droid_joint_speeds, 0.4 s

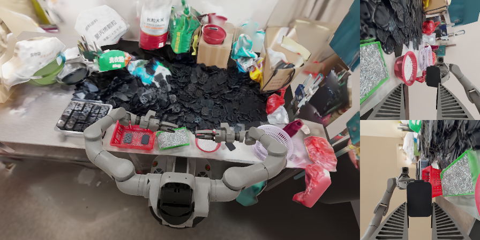R joints 0 -68 -122 -81 120 -50 62, 430 -104 206, 6 99 -13, -1 -13 -99, 51. L joints 5 62 105 -78 -122 58 -44, 465 58 201, -1 -96 -29, -5 -29 95, 70. Camera -196 -19 1346, 54 3 -84, 7 -100 1

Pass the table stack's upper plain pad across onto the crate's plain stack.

[-0.39, 0.08, 0.33, 0.02, 0.11, 0.03, 0.07, 0.61, 0.55, -0.59, -0.39, 0.52, 0.22, -0.03, -0.65, 0.40]
